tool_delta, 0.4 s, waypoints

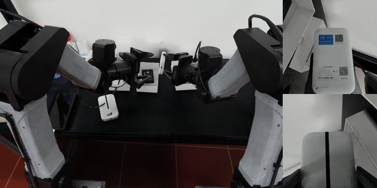R 76 468 523, -66 22 72, -10 92 -38, 63. L 12 457 500, 81 30 50, 11 -92 38, 83. Camera 563, -2 78 63, 100 3 0

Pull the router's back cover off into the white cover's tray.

R487495501503494497459 L502508505498500502499
